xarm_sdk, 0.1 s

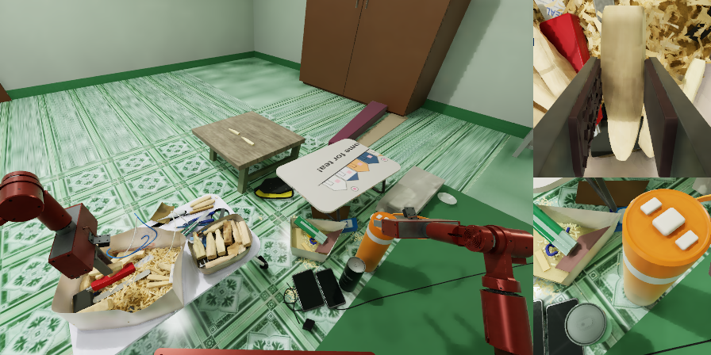R 593 -404 151, 71 1 -71, 2 -100 1, 94. L 428 432 149, 1 -9 -100, -89 -45 3, 20. Base. Camera 106 -1 737, 77 1 -64, 1 -100 1
right.set_servo_cartesian([593.2, -404.1, 151.3, 179.6, -44.9, 1.5])
right.set_gripper_position(849)
left.set_servo_cartesian([428.2, 432.2, 149.4, 178.1, -5.1, -62.8])
left.set_gripper_position(178)
base.move(0.0, 0.0, 0.0)

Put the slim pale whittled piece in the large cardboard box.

right.set_servo_cartesian([593.2, -404.1, 151.3, 179.6, -45.0, 1.5])
left.set_servo_cartesian([418.4, 402.3, 116.9, 177.4, -4.6, -61.3])
left.set_gripper_position(46)
